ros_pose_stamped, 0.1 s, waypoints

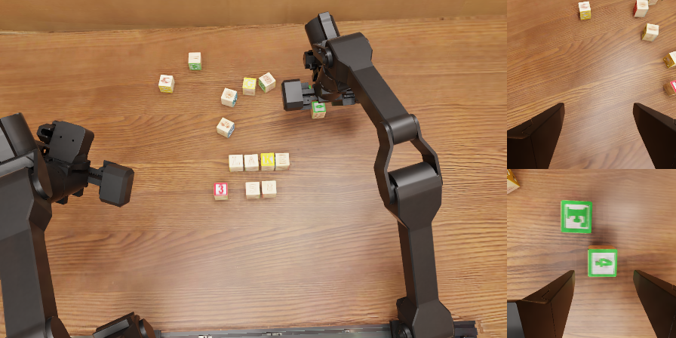R 495 -126 59, 17 1 -99, 8 -100 1, 51. L 308 305 203, 54 -19 -82, -33 -94 0, 59. Camera 18 39 904, 36 -1 -93, -4 -100 -1
right_pose: {position: {x: 0.4946, y: -0.1264, z: 0.0594}, orientation: {x: 0.996, y: 0.038, z: 0.084, w: 0.000}}
right_gripper: {position: 0.0511}
left_pose: {position: {x: 0.3082, y: 0.3053, z: 0.2032}, orientation: {x: 0.940, y: -0.160, z: 0.295, w: 0.053}}
left_gripper: {position: 0.0587}

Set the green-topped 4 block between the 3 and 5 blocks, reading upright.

right_pose: {position: {x: 0.4944, y: -0.1265, z: 0.0595}, orientation: {x: 0.996, y: 0.039, z: 0.081, w: 0.000}}
right_gripper: {position: 0.0518}
left_pose: {position: {x: 0.3082, y: 0.3052, z: 0.2036}, orientation: {x: 0.940, y: -0.160, z: 0.296, w: 0.050}}
left_gripper: {position: 0.0600}
